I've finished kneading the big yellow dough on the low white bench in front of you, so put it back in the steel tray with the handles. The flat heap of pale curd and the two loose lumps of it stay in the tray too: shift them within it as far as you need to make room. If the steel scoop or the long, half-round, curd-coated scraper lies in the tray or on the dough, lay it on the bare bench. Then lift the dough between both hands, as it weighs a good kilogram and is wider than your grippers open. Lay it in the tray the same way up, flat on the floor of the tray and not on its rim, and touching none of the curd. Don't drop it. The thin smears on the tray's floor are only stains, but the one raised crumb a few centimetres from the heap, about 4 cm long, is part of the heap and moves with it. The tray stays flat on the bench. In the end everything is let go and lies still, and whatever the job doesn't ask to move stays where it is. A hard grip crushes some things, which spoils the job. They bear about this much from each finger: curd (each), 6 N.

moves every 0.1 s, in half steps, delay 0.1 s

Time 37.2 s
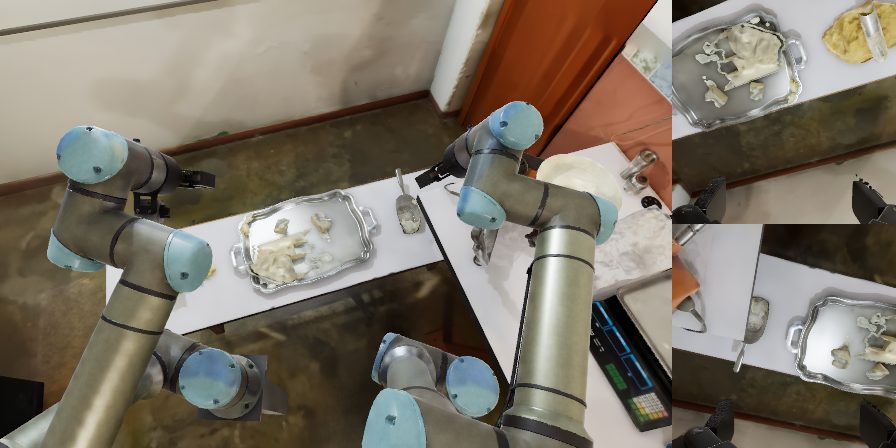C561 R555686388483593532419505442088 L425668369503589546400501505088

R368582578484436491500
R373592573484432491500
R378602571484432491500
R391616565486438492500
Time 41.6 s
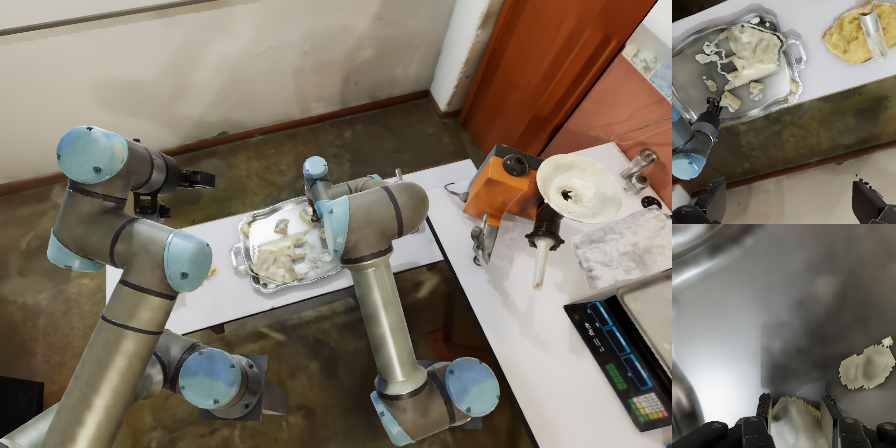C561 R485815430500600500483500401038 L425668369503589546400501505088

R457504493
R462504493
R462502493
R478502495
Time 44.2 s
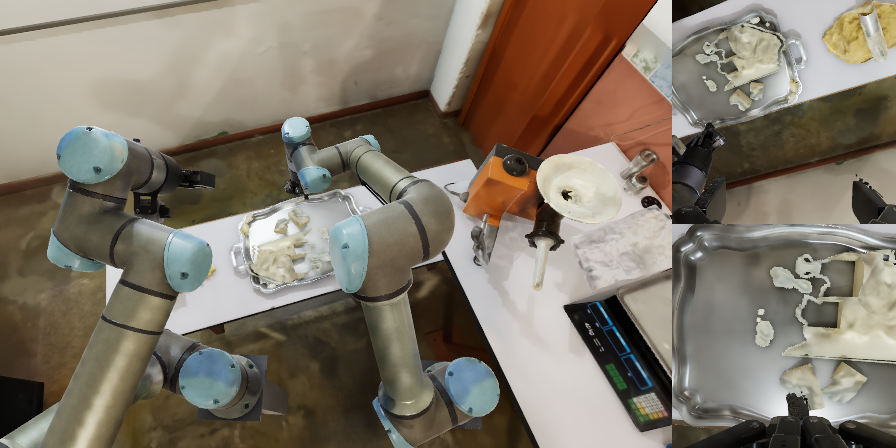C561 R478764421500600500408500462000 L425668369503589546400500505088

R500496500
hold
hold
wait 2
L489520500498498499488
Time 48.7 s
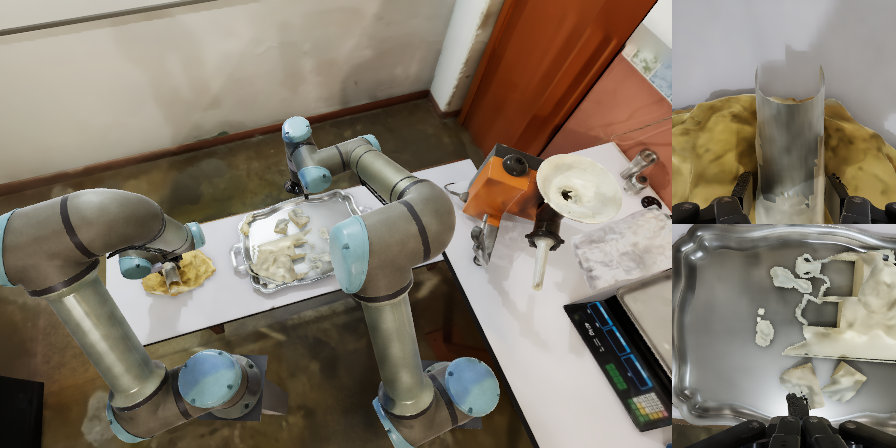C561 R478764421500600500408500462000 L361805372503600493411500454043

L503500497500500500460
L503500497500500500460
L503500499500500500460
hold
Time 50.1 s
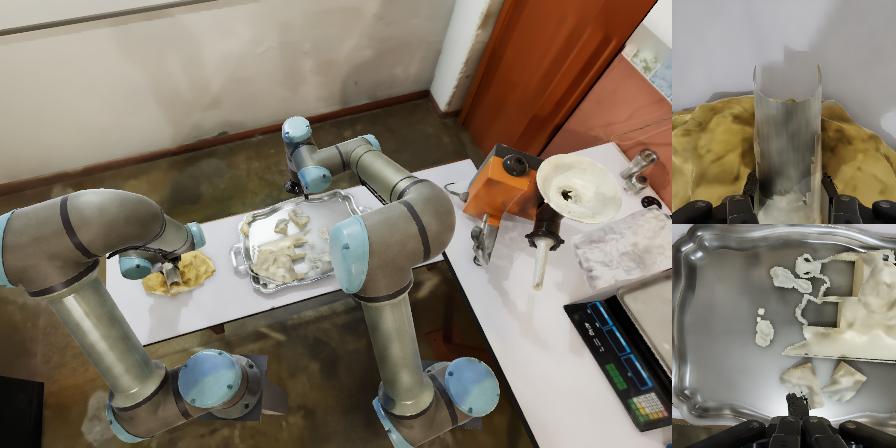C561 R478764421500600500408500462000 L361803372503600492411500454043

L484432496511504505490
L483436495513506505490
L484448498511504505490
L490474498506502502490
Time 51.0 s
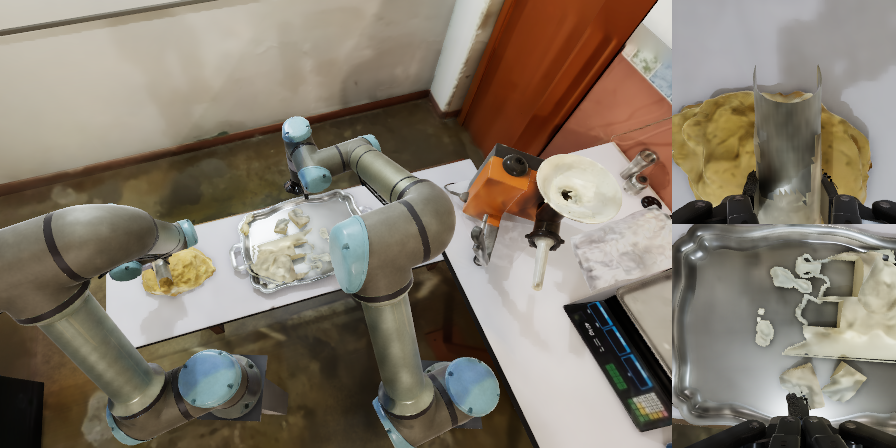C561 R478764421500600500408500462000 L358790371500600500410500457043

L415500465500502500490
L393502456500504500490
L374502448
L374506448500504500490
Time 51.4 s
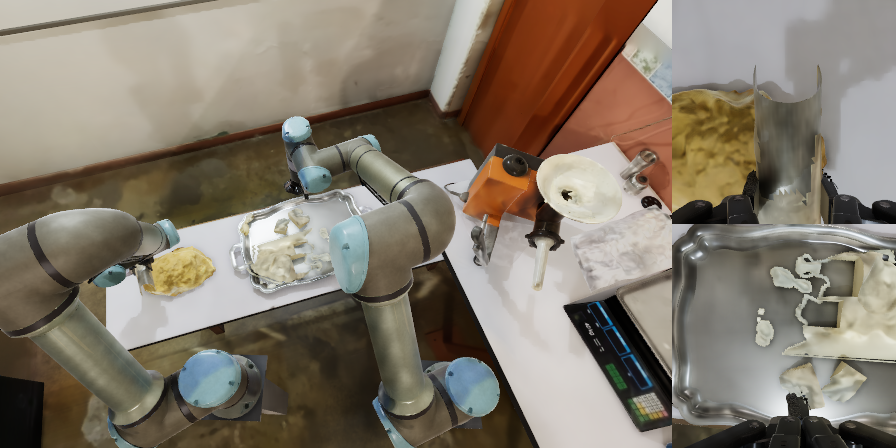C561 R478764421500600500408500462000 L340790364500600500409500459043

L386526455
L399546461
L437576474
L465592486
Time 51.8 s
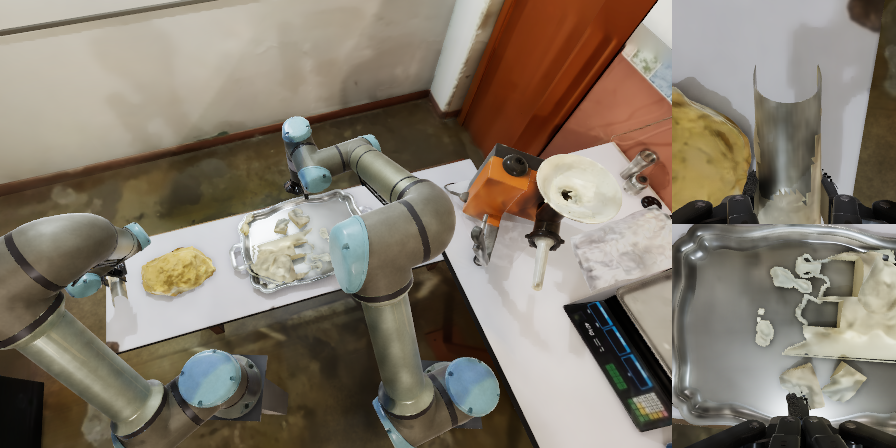C561 R478764421500600500408500462000 L321797356500600500408500460043

L492594494
L494586498
L498558499
L500540500
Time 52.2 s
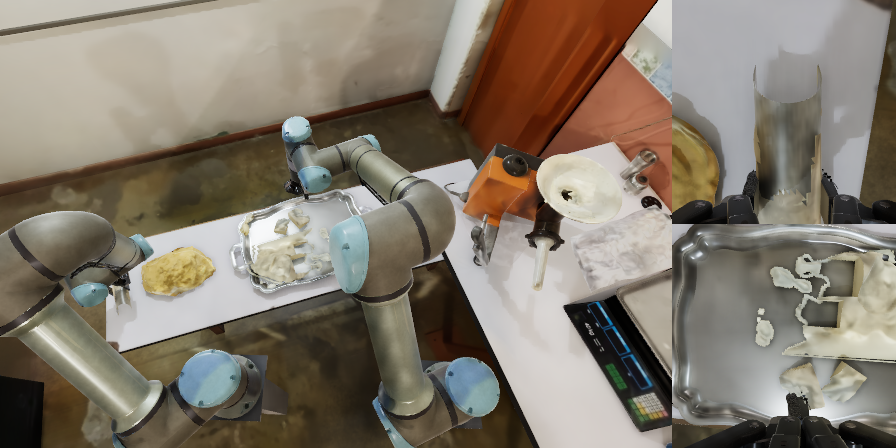C561 R478764421500600500408500462000 L320813356501600500408500460043

L500524500
L500524500
L499516502
L499506502
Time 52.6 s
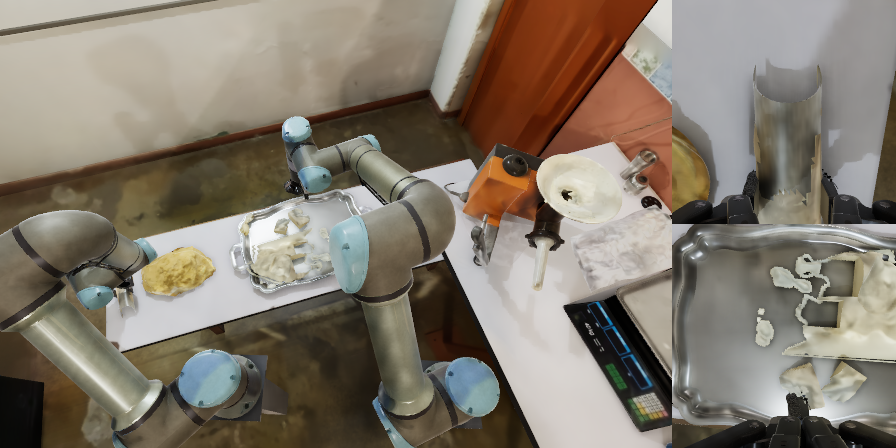C561 R478764421500600500408500462000 L321817355501600500408500460043

L499502502500502500519
L500500500500502500519
L500500500500502500519
L500500500500500500513
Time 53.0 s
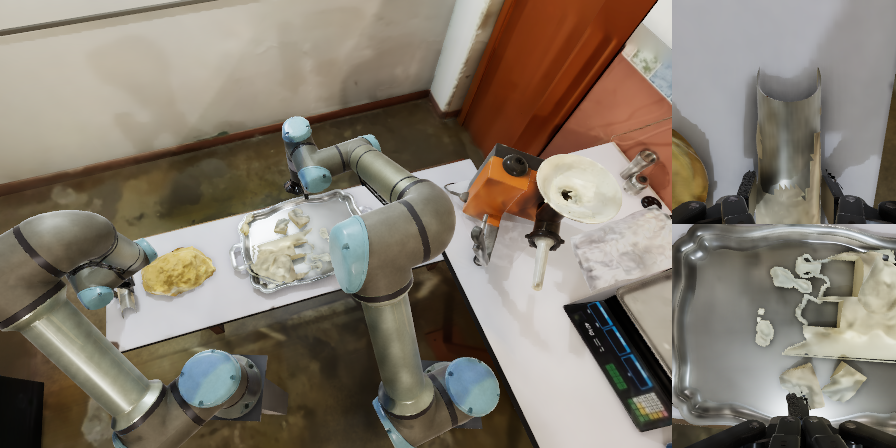C561 R478764421500600500408500462000 L320817356500600500408500460060

hold
hold
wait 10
R477504486 L500478500
R458510472504500502500 L500456500
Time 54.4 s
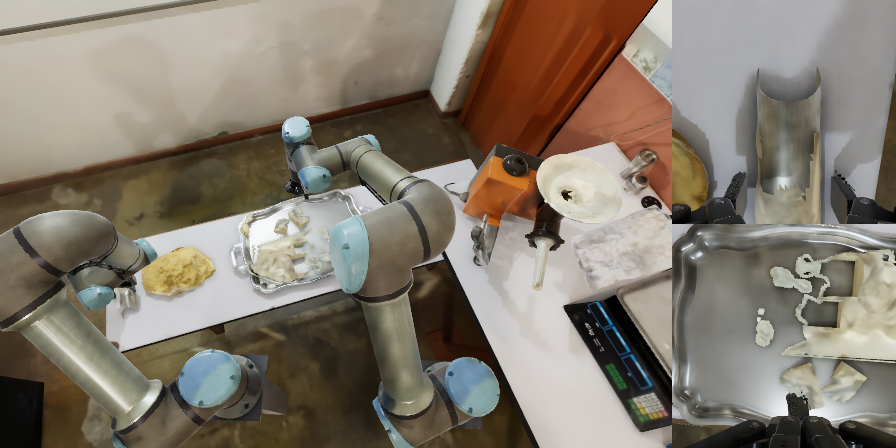C561 R477764421500600500408500462000 L320817356501600500408500460062

R413520443506502502500 L504418506
R390528425507502503500 L510400513
R365528412509502504500 L523384529
R367536408510502502500 L532386539
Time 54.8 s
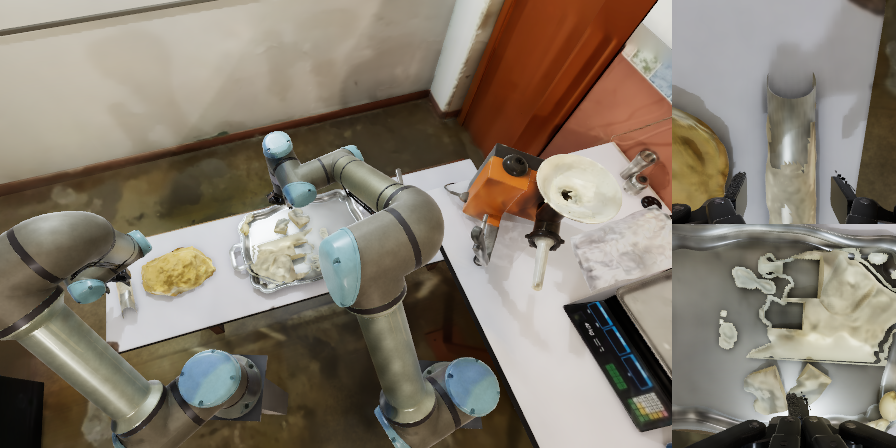C561 R459767409498600505407500463000 L322800358501600500408500460062

R365536408510502502500 L551412566493498497460
R365536408508502501500 L563440584483496493460
R364532409509502504500 L572474603478496491460
R364534409509504504500 L574486604480496492460
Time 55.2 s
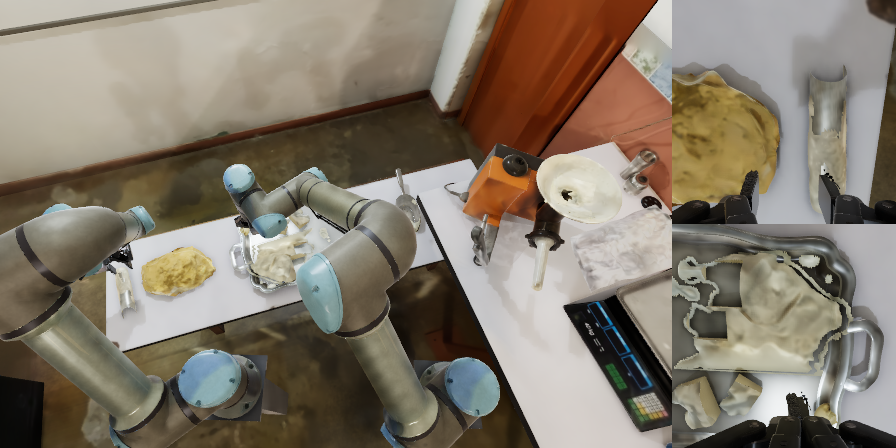C561 R434773393496599511407500464000 L333788371504600491409500459031

R364534409509504504500 L575498607480496492469
R364534409509502504500 L576500605478496491481
R364534409509502504500 L574500604478496491495
R365534408509502504500 L574500600480496490500
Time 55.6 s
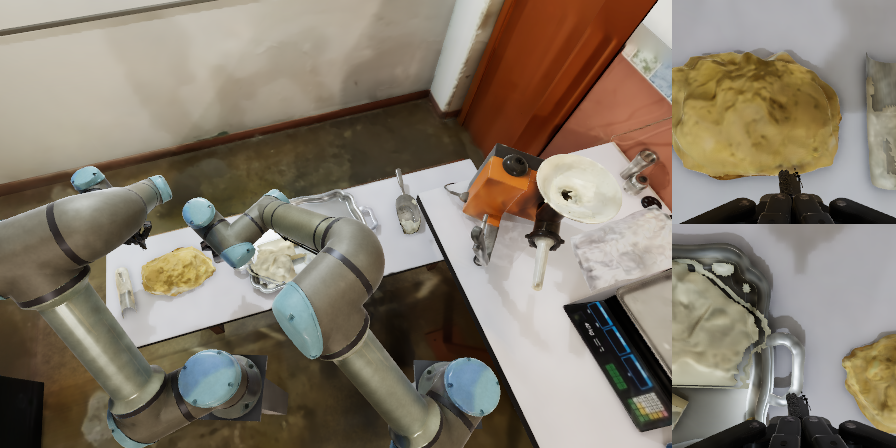C561 R410778376494598517406500466000 L346787391510597478410500457000

R362534409509502504500 L557500577486498492500
R365536408510502502500 L542500556490498494500
R370534412508502501500 L519500527494500498500
R374534413508504501500 L508500512
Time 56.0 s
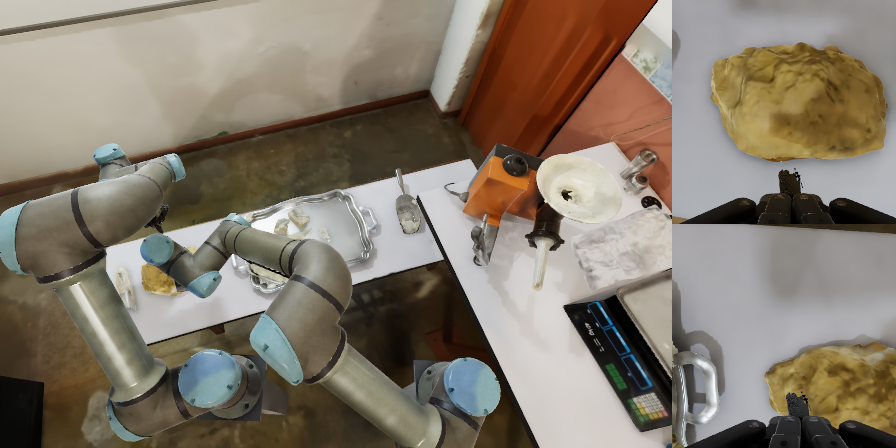C561 R385784360492597523406500467000 L355787402515595471410500456000

R404526434506502502500
R432522450
R471512477
R486510488
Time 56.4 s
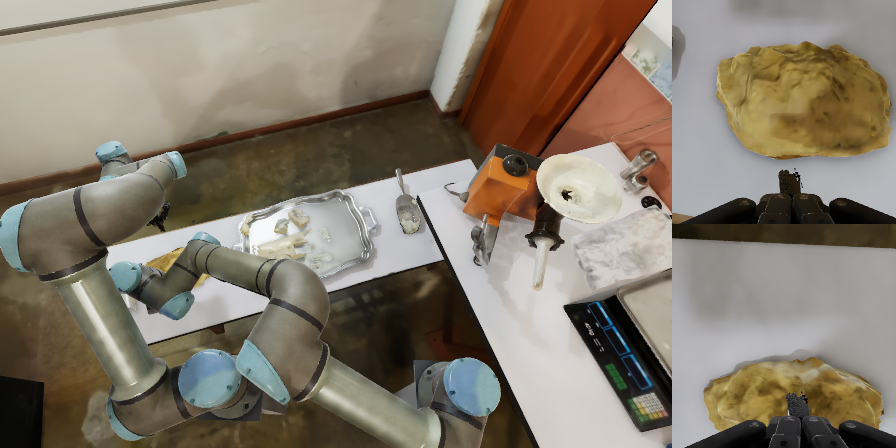C561 R370787350491596526405500468000 L355787402515595471410500456000

R501506498
R501506498
R501506498
R500504500
R500504500
hold
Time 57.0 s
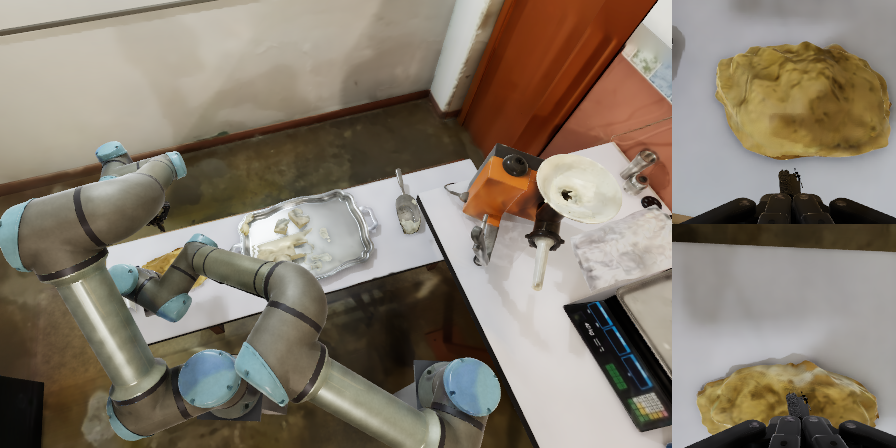C561 R370787350491596525405500468000 L355787402515595471410500456000

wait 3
R501526498 L500528500
R502554496 L501556498
R501584498 L504586495
R500596500 L506596492
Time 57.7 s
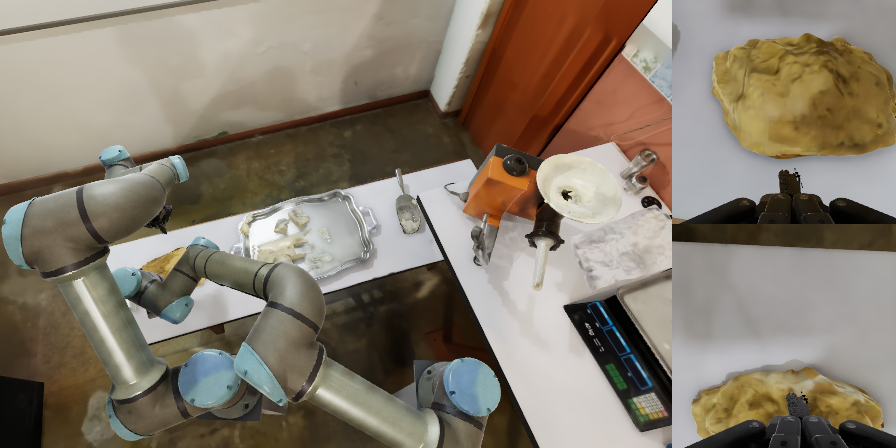C561 R370795350491596525405500468000 L355795402514595471410500456000

R497594507 L506598490
R495586513 L507592488
R495562517 L508566486
R495544517 L508546486
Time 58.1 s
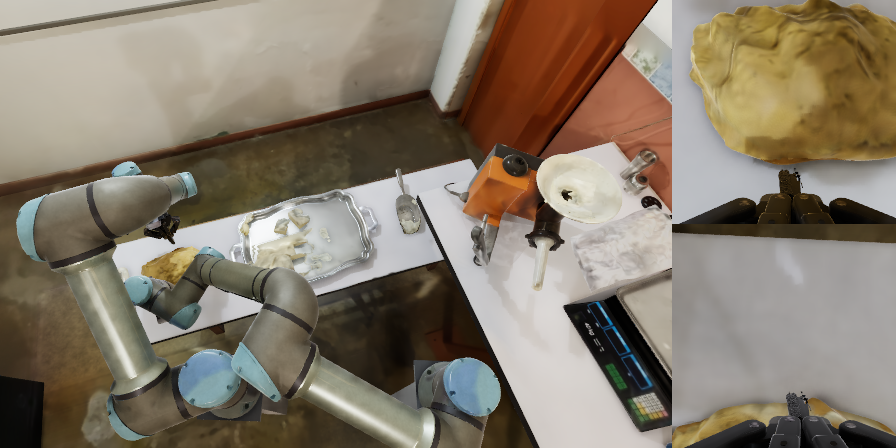C561 R370811351492596525405500468000 L356812400514595471410500456000

R495524517 L508526486
R495522517 L508524486
R497512512 L506512490
R500506506 L504506495
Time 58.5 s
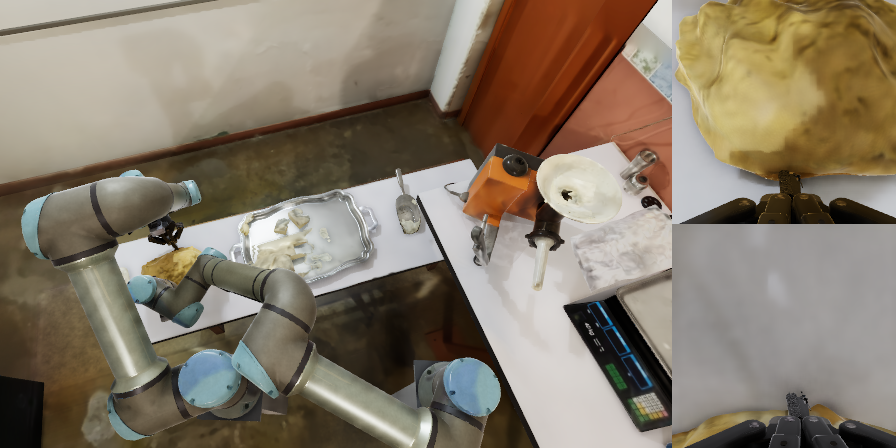C561 R369815354491596526405500468000 L357816397514595471410500456000

hold
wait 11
R495500511 L503500488
R497500514 L503500488
R497500512 L503500488
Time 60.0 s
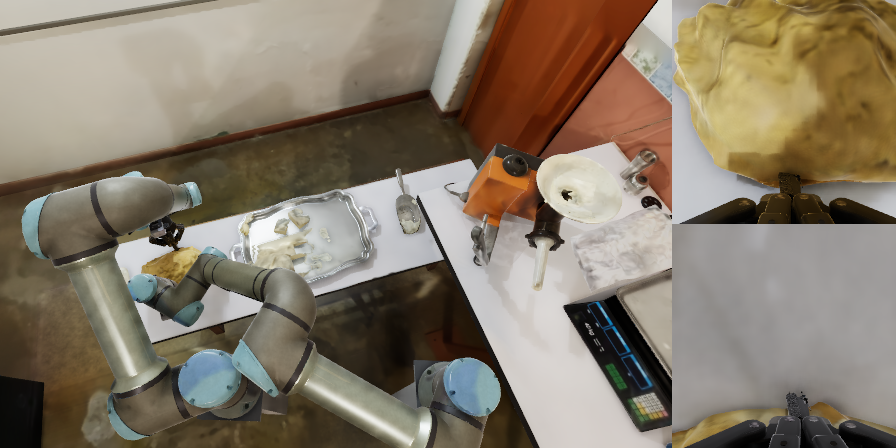C561 R368815355491596525405500468000 L358816396514595471410500456000

R501502507 L500500494
R500502506 L501500492
R500502506 L501500492
R500500506 L501498492
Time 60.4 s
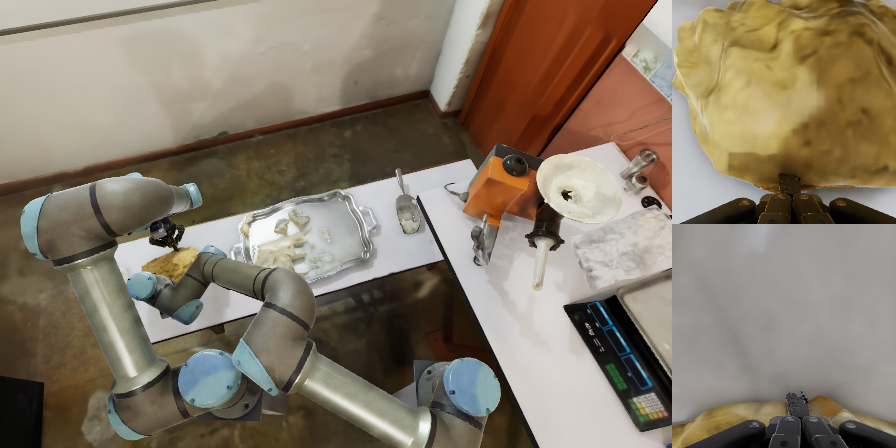C561 R368815356491596525405500468000 L358816396514595471410500456000

R501496507 L501496492
R501486509 L501486492
R501476509 L501478492
R504462510 L508468492
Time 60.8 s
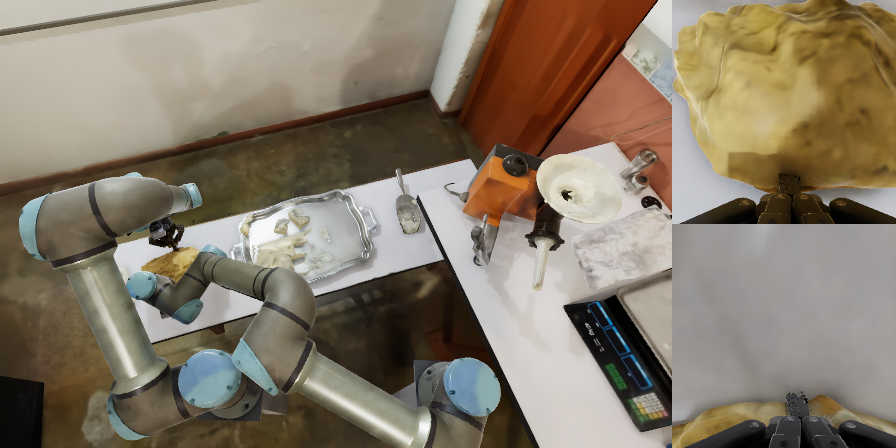C561 R369815356492597525405500468000 L358814395514595472410500456000

R508452512 L513464495
R525448519 L529460497
R538448524 L542460502
R555444529 L562456506
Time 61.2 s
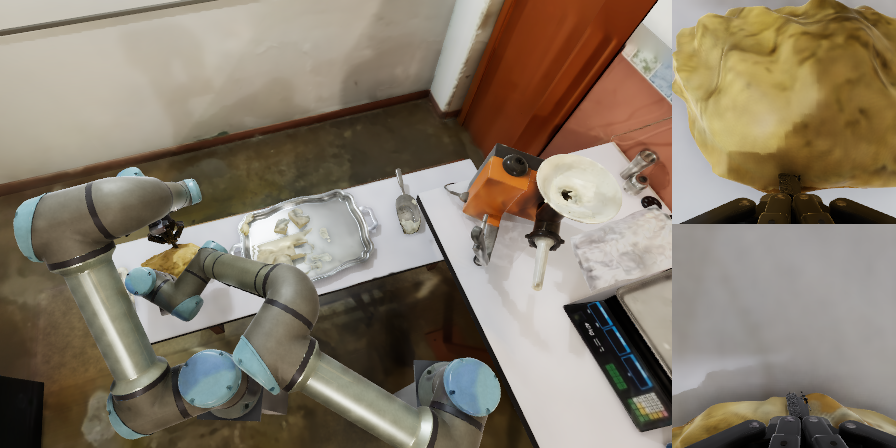C561 R373808357492597524405501468000 L362806396514595472410500456000

R565438531 L572454510
R571436533 L576452510
R569436533 L574454509
R552446530 L559462505
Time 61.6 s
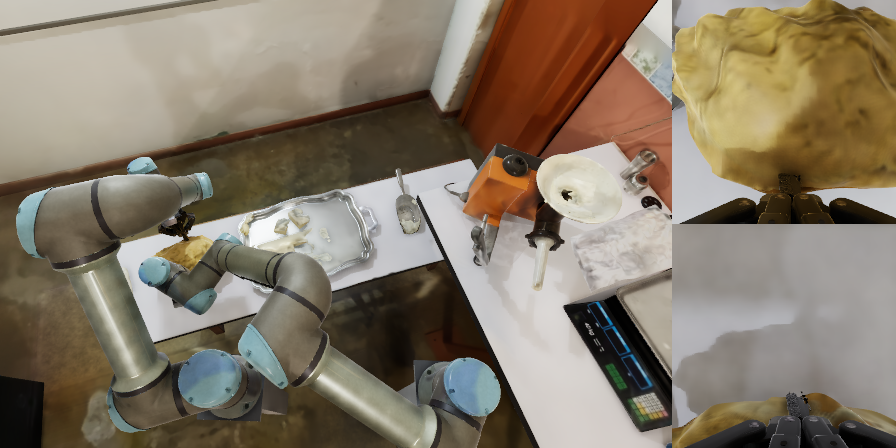C561 R386799360492597524405501468000 L375797400514595472410500456000

R538452524 L546470499
R514468519 L522486494
R505478515 L511496489
R496486516 L503504488
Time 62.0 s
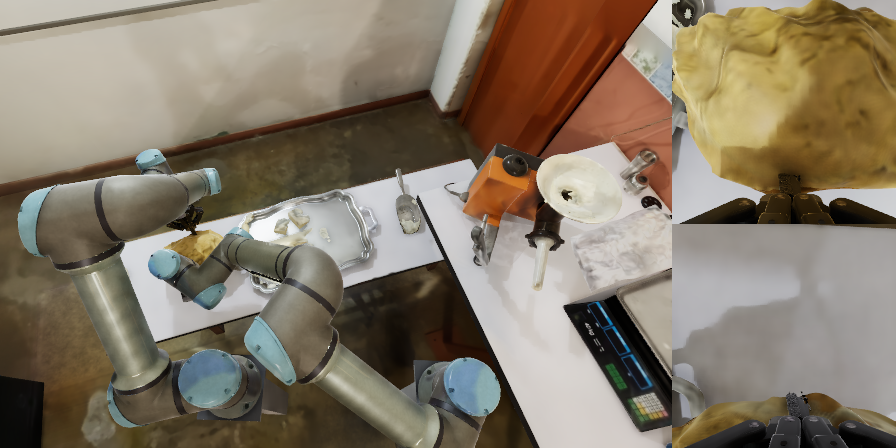C561 R391795362492597524405501468000 L381793401514595472410500456000

R496486516 L501504487
R496486516 L501504487
R496486516 L503504488
R496486516 L503504488
R496486516 L503504488
R496488516 L501504487
R496488516 L501504487
R496486516 L501504487
R497488514 L503504488
R508488518506498502500 L511504489496496498500
R519488521505496504500 L518504492496494498500
R529486525504494502500 L524504495496492498500
R528484527503494503500 L524504495496492500500
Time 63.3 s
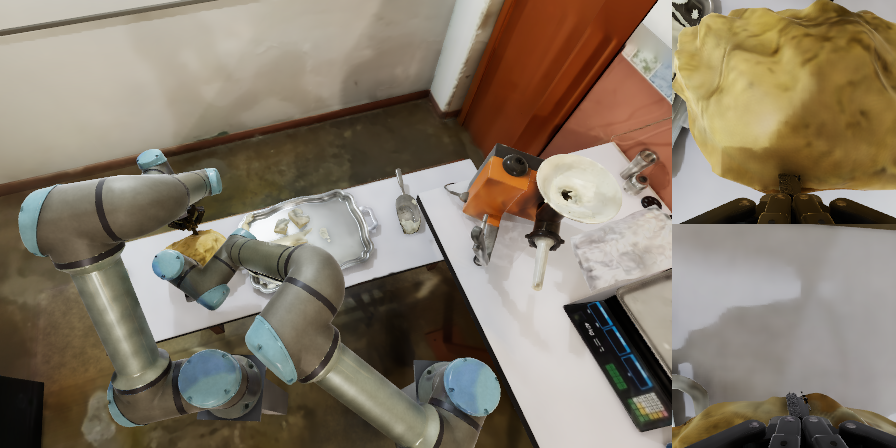C561 R394795363491597524406500465000 L383793401515595473412501453000

R526484526504494502500 L522504494496492500500
R529484525503494503500 L524504495496492498500
R526484526503494503500 L524504495498492499500
R524484525503494503500 L522504494498492499500
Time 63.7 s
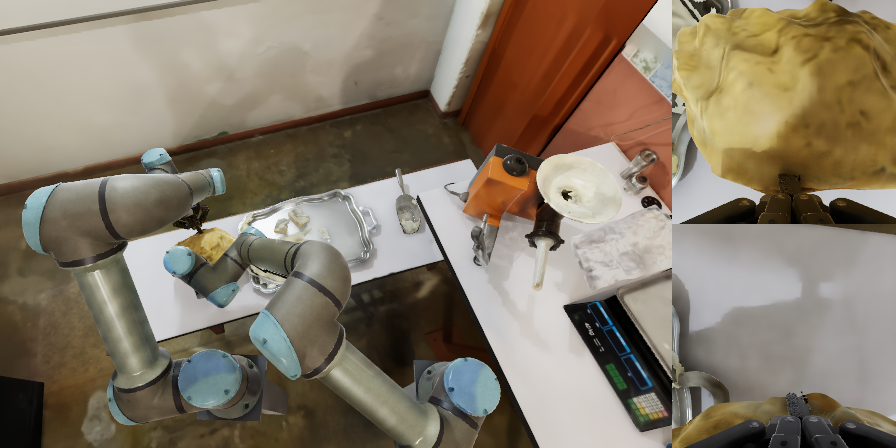C561 R400795364490597524408500460000 L387793403516595473414501449000

R522484524503494503500 L522504494496492498500
R522484524503494503500 L523504492496492498500
R527484524503494503500 L526506494496492498500
R527484524506492502500 L526506494496492500500
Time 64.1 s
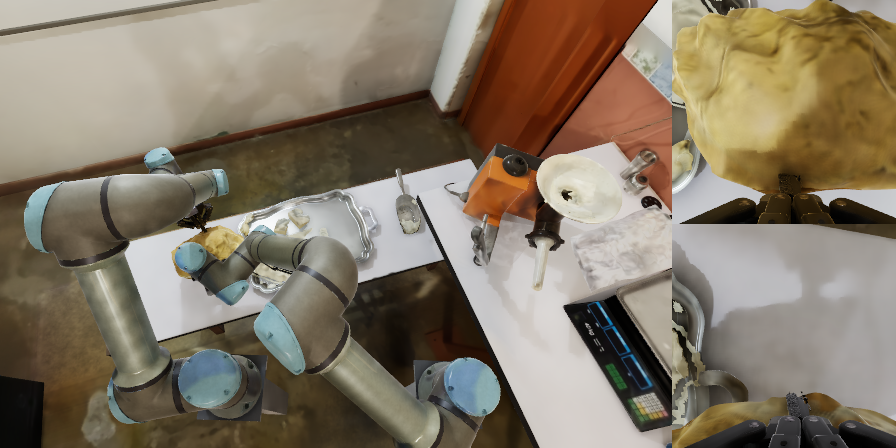C561 R405795366489597523410500456000 L390793403517595475417501445000

R526482526506492502500 L526504495496492498500
R524484525503492503500 L525506493496492498500
R524484525503494503500 L525506493496492498500
R521484524503494503500 L523504492496492498500
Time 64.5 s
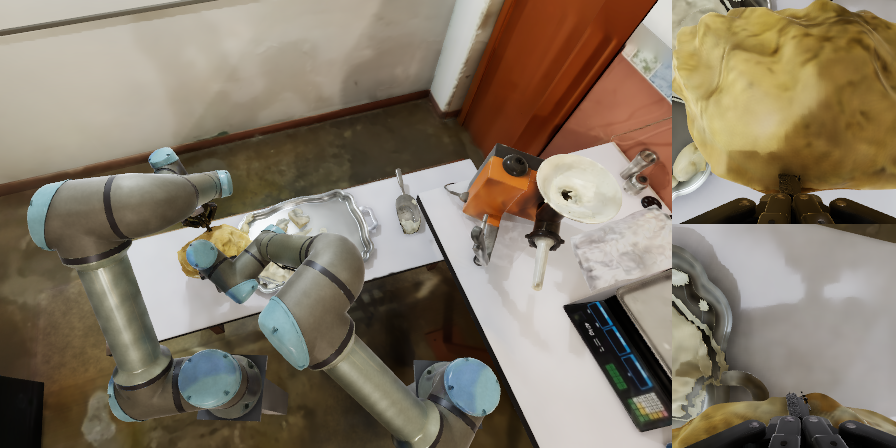C561 R411795368488597522413500451000 L394793405519595476420501440000

R521484524505494504500 L524504495496492498500
R522484524503494503500 L524504495496492498500
R526484526503494503500 L528504494496492498500
R524484525503494503500 L526506494496492498500
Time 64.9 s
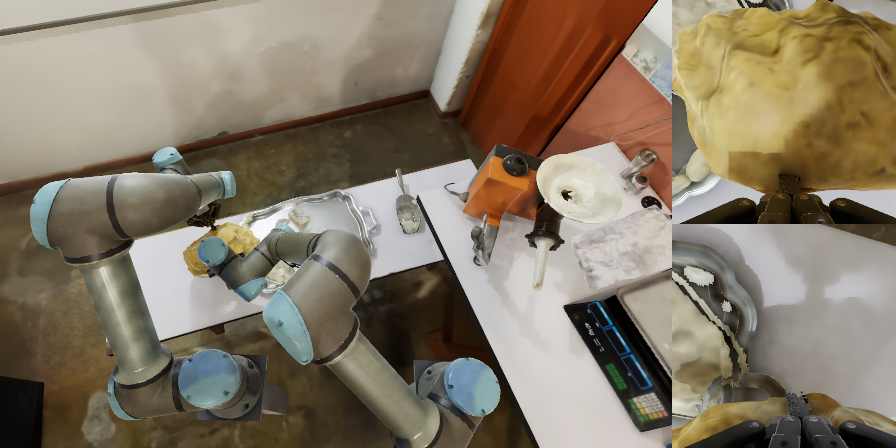C561 R416795370487597521415500448000 L398793406520595476423501436000

R524484525505492504500 L526504494496492498500
R524482525505492504500 L526504494496492498500
R525482523505492504500 L526504494496492498500
R519482523503494503500 L524504495496494498500
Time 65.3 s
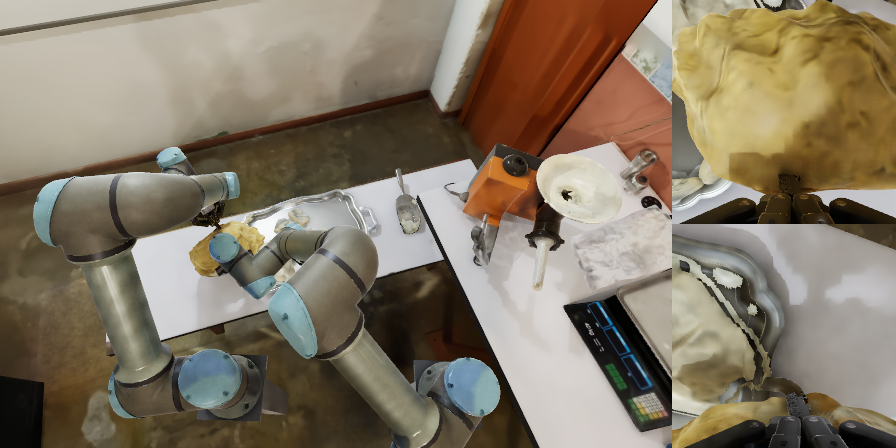C561 R422795372485597521418500443000 L402793406522595477426501433000

R519484523503494503500 L524504495496494498500
R519484523504494502500 L526506494496494498500
R525484523506494502500 L528506494496492498500
R522484524505492504500 L528504494498492499500
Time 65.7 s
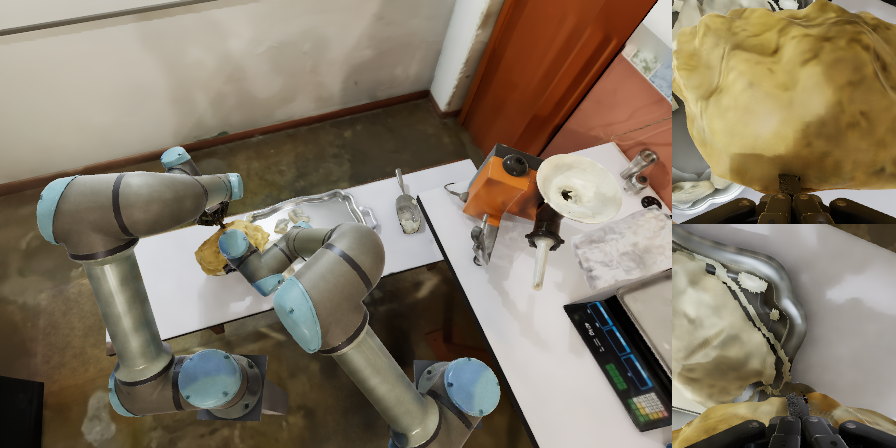C561 R427795373485597520420500440000 L405793407522595478429500429000

R524484525505492504500 L528504494498492499500
R522484524503492503500 L528504494496492498500
R522484524503494503500 L528504494496492498500
R519484523503494503500 L524504495496492498500
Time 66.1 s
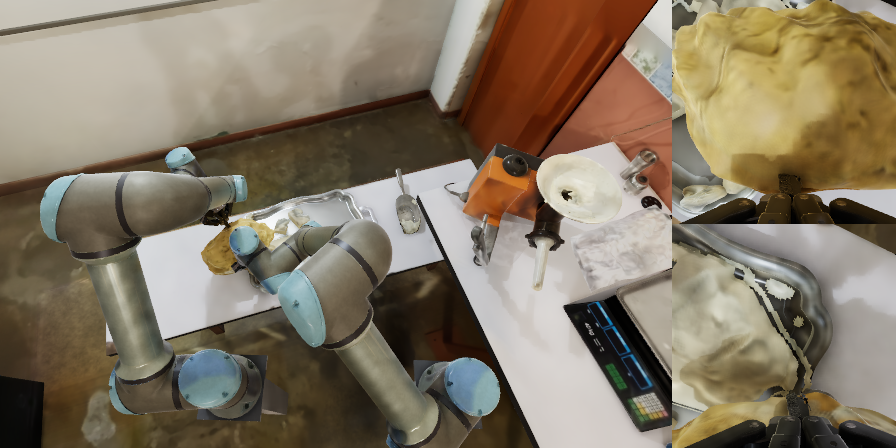C561 R433795376484597519424500436000 L409793408523595479433500426000

R519484523505494504500 L526504495496494498500
R519482523505492504500 L526504495496494498500
R522484524505492504500 L530504495496492498500
R522484524503492503500 L530504495498492499500
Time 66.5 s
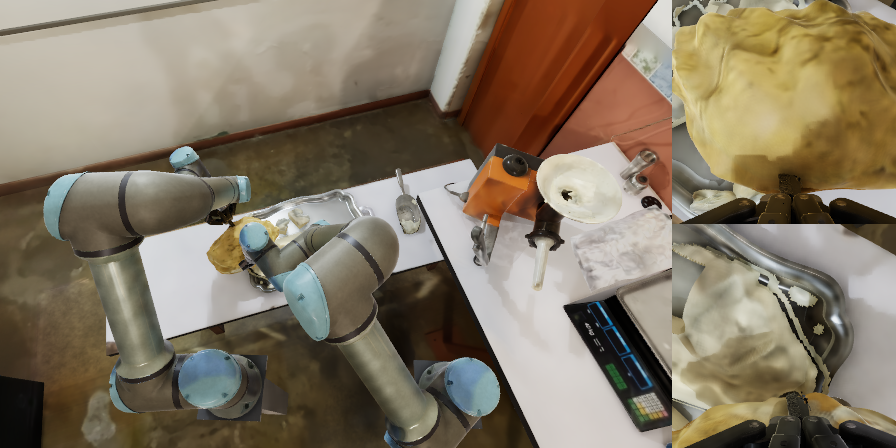C561 R438795377482597518427500432000 L413793409524595480436500423000

R522484524503492503500 L530504495497492497500
R522484524503492503500 L529504497497492497500
R521484524505492504500 L528504496497492497500
R517484522505494504500 L526506495496494498500
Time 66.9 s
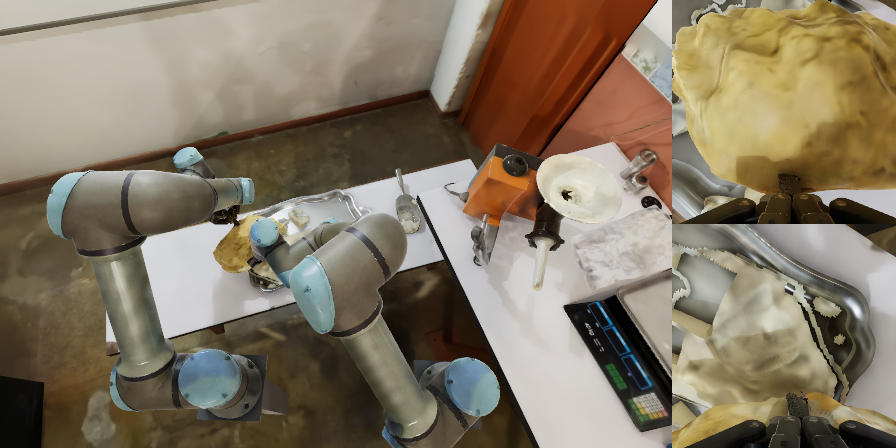C561 R444795380481597517430499428000 L417793410526595482441501419000

R518486520503494503500 L526506494496494498500
R519484523504494502500 L528504494496492498500
R521486524504492502500 L530504495498492499500
R521486522505492504500 L530504495498492499500
